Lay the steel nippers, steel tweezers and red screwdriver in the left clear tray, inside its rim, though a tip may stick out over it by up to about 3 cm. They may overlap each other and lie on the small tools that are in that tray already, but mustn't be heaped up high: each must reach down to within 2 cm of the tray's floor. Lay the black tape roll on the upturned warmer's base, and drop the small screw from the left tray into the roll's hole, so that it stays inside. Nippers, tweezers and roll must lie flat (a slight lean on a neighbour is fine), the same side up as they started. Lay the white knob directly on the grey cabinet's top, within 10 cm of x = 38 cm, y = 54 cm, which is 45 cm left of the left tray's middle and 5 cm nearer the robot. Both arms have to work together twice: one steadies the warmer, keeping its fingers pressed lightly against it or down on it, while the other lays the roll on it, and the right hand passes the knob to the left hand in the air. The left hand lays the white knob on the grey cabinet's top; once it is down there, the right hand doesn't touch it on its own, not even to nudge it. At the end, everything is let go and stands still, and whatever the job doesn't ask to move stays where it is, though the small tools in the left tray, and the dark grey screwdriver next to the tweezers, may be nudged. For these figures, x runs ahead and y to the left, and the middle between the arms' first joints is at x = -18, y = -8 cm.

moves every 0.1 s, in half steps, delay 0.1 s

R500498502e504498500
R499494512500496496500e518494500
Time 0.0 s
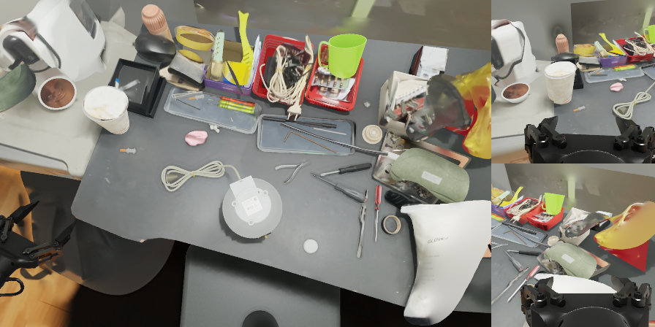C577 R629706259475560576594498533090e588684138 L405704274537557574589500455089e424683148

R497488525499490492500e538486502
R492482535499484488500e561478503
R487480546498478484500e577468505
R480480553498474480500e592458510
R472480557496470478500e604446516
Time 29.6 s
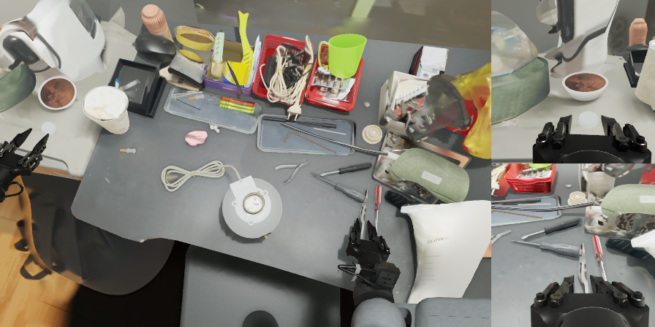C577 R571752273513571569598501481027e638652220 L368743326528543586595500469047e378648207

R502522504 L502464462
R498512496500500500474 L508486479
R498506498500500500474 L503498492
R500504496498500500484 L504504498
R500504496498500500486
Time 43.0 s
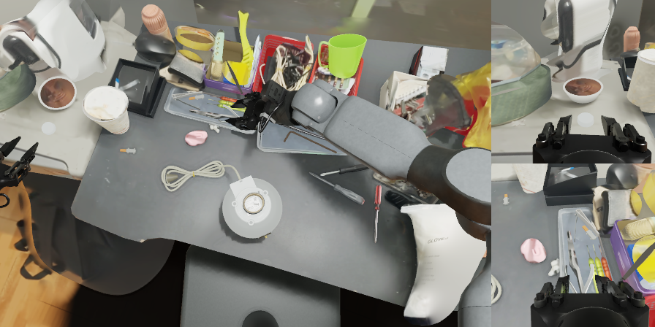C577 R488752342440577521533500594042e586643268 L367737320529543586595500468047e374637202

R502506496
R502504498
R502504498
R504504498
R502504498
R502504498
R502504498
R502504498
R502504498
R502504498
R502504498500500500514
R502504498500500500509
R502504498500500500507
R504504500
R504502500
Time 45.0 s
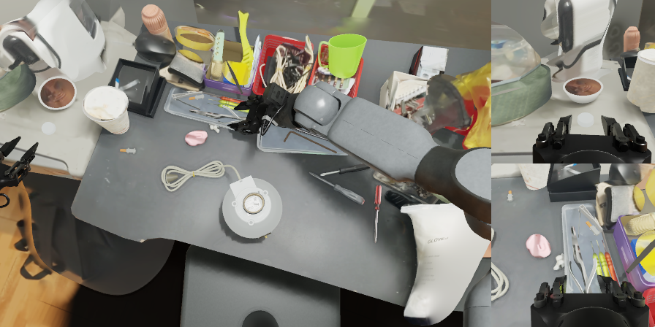C577 R491750339442579521535501594050e591641267 L367737320529543586595500468047e374637202

R579420451505536506500
R603434434505548506500
R615458415503552506494
R615472411501552506494
R615486411501552506493
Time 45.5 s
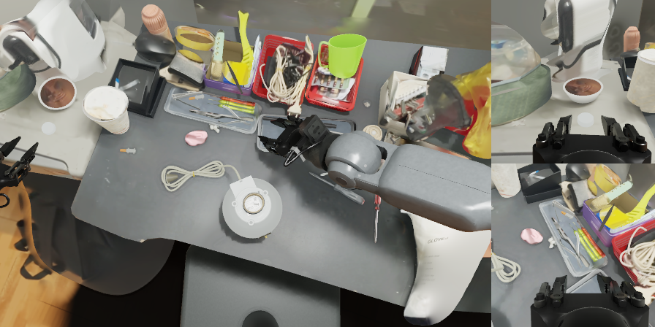C577 R514738324454577544567498574047e620636252 L367737320529543586595500468047e374637202

R615490415503552506500
R615496411502552504495
R615498411500554504500e552498424
R615500409500554504495e544496429
R617502410500552504500
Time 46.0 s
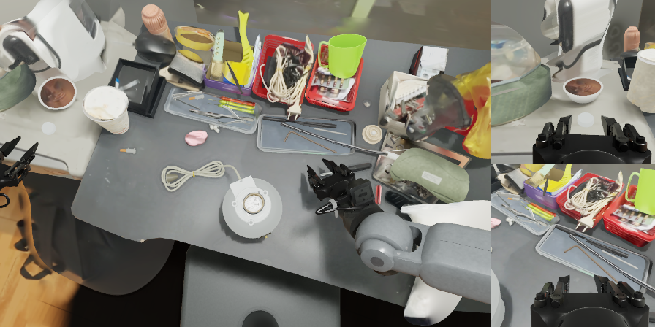C577 R544737303478575563594498535040e637639231 L367737320529543586595500468047e374637202

R615504409500552504495
R619504410502554502500
R607514416500546502500
R598524421500538502500
R573528448500522500500
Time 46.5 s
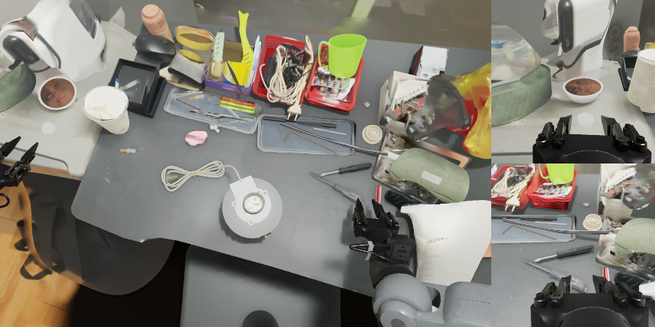C577 R572740281506574568600500491035e644639216 L367737320529543586595500468047e374637202

R544534465500506500500
R523516493
R514504500
R503494510
R501494512
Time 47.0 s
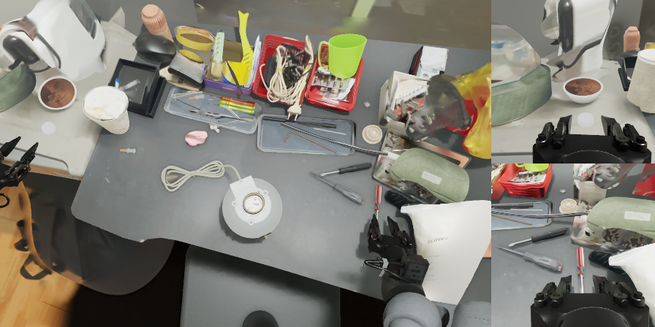C577 R580746274510574566599499486035e646638210 L367737320529543586595500468047e374637202

R501492512
R501492512
R499494510
R499496508
R500496504
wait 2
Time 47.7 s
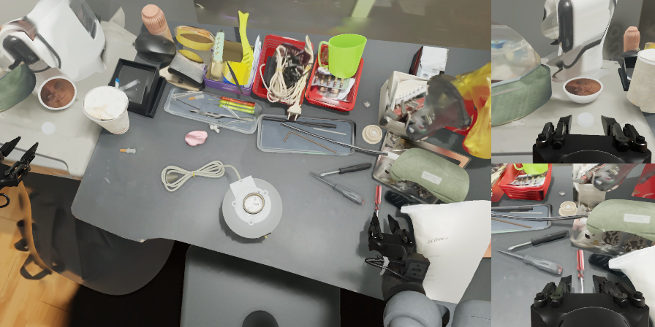C577 R580745275510573567599500486035e646638211 L367737320529543586595500468047e374637202

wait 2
R501508512502500500495
R503516524506500499495
R506530540510500499491
R505542546512498499494
R503544530508498497495
R501542512
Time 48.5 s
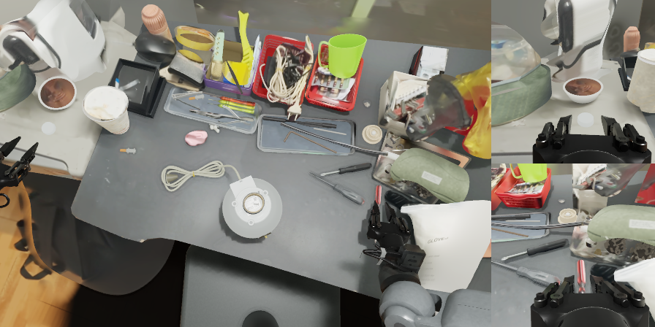C577 R582750284510568573599501486026e644642214 L367737320529543586595500468047e374637202

R498526500500500500475
R500512498500500500476
R500504496500500500485
R502504496498500498489
R500504496498500498489
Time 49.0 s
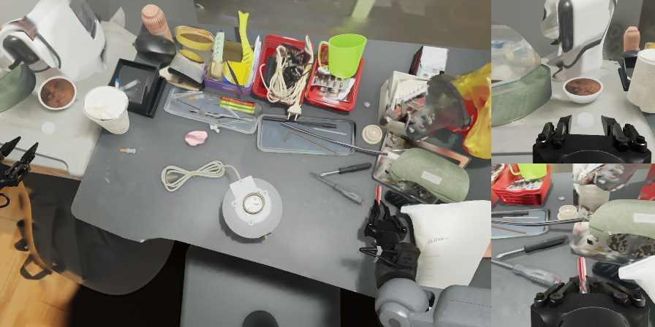C577 R582754285510567573599501486013e642645216 L367737320529543586595500468047e374637202

R500504496500500500489
R500490496
R502476496
R500462500
R500456504
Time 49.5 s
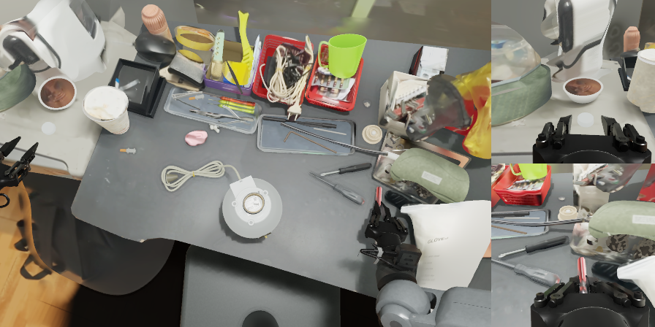C577 R582751284510568573599500486013e643644215 L367737320529543586595500468047e374637202

R500470504
R502486504
R502496504
R500496504
R500496502
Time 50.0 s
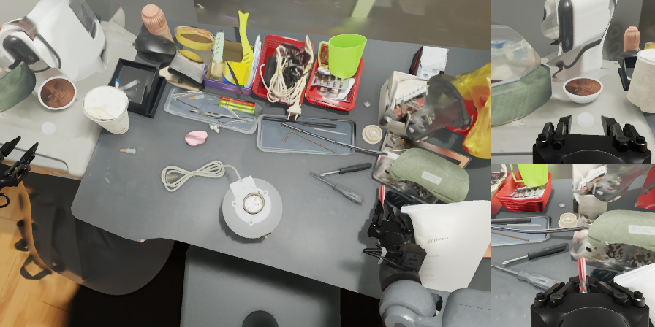C577 R582747284510567573599500486013e644641213 L367737320529543586595500468047e374637202

hold
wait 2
R498480502
R496460502
R470450521500488498490
R448454538500478498490
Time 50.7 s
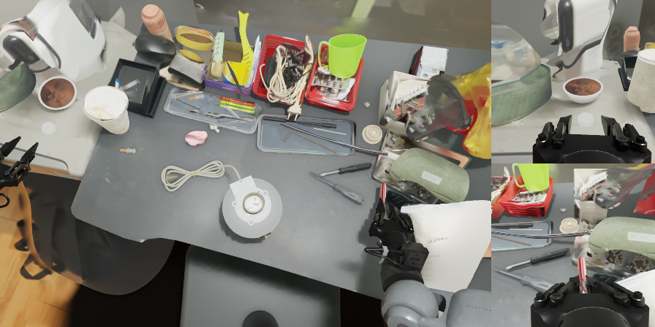C577 R580742285510568573599499488013e645639213 L367737320529543586595500468047e374637202

R415462566502466498490
R394474578504458496490
R383478590504456498490
R381480590504456496490
R382476592504456496490
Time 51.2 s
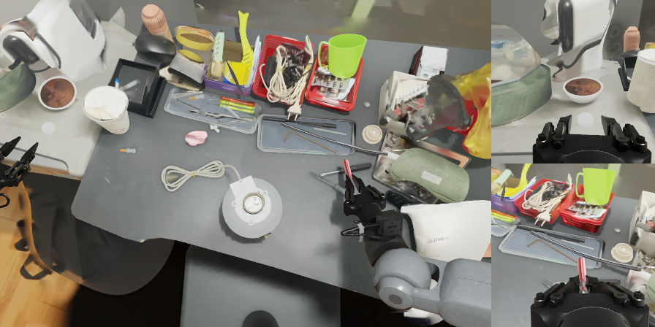C577 R557736300487568572598496521013e641638222 L367737320529543586595500468047e374637202

R379478590504454496490
R383476592504454496490e451480586
R383478592504454496490e444474591
R382478592505454493490
R381482590505454493490
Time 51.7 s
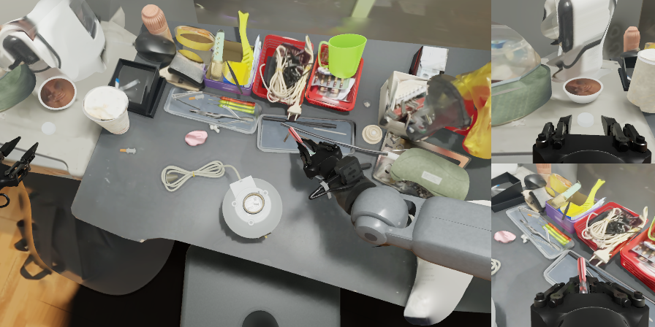C577 R528732320462569562581492559013e630635242 L367737320529543586595500468047e374637202

R377494584504454496490
R378506580503454494490
R377528570503454494490
R374542562501454494490
R385550551501458494490
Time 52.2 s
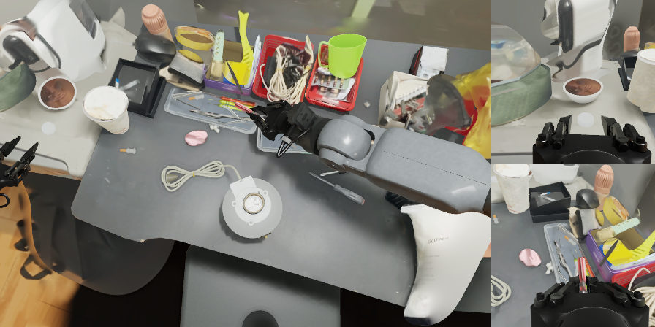C577 R498734338442570542549489586013e608634261 L367737320529543586595500468047e374637202

R394550544503462494490
R432564524502476496490
R465572512500490498490
R490566497
R498550496
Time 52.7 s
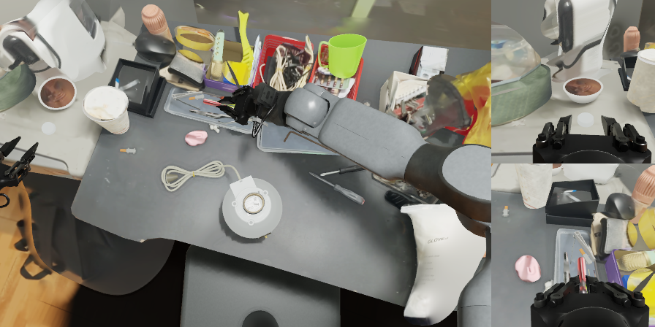C577 R481747346436571529528486595013e584641269 L367737320529543586595500468047e374637202

R498524496
R500512496
R503512494
R503512494
R503510494
R503510494
R503510494
R503510494
R504508496
R504508496
R504508496
R503508494
R503508494
R501508494
R501508494
R504508496
R504508496500500498514
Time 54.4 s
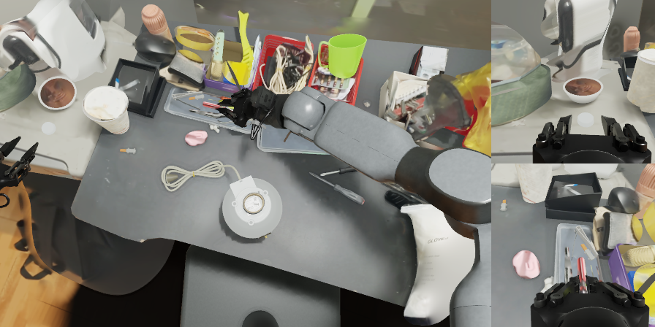C577 R480750346436571529528486595013e582644269 L367737320529543586595500468047e374637202

R503508494500500498509
R502506496500500498507
R496494502
R499492506
R498494504
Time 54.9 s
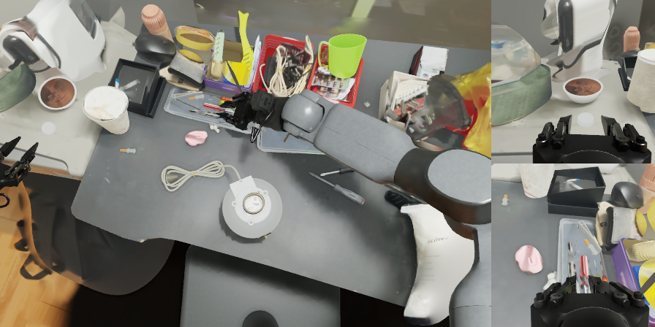C577 R481752345437572529528486595021e582644269 L367737320529543586595500468047e374637202

R502474502
R506456497
R533432488500500502505
R560420475500500502505
R596422461500502500515
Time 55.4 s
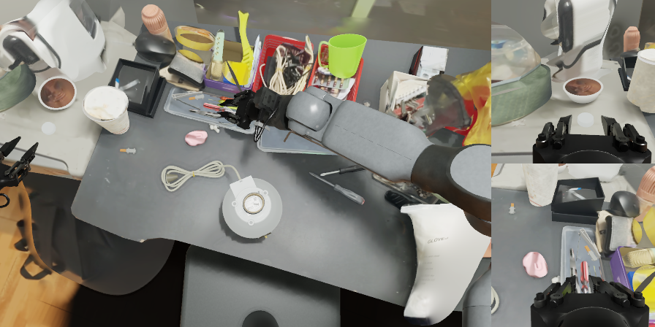C577 R484743342436572528527487595023e590637268 L367737320529543586595500468047e374637202

R615428451502502500513
R621442446500502500518
R615446451500502500512
R587458464500502500511
R562470475500502500506
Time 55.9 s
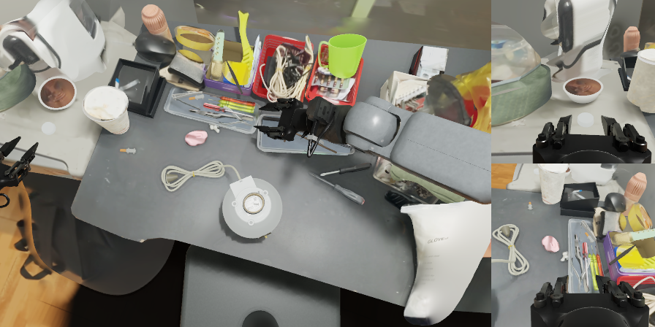C577 R508728330436572529528486595046e615624258 L367737320529543586595500468047e374637202

R531486486
R514494496
hold
hold
hold
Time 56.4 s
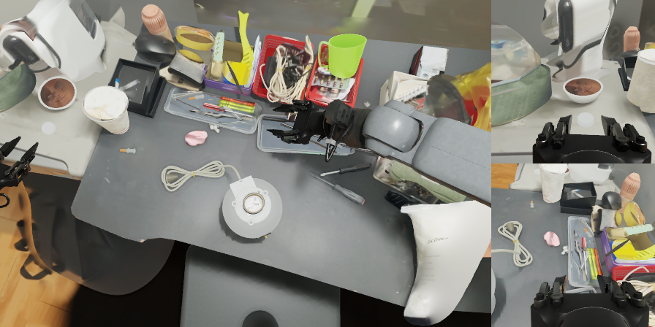C577 R514725328436571529528486595050e621621254 L367737320529543586595500468047e374637202

hold
hold
hold
hold
hold
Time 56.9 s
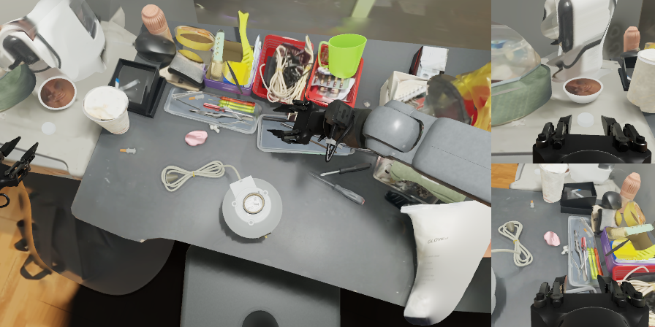C577 R514725328436572529528486595050e621621254 L367737320529543586595500468047e374637202

hold
hold
hold
hold
hold
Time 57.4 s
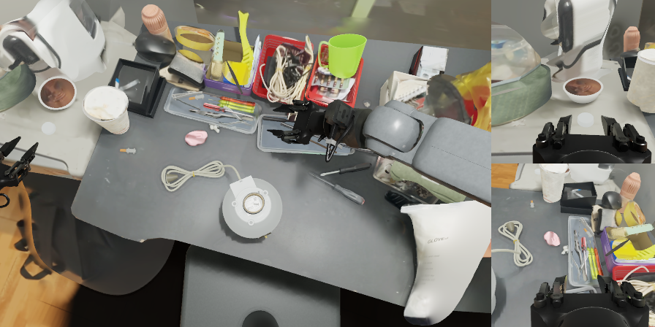C577 R514725328436572529528486595050e621621254 L367737320529543586595500468047e374637202

done
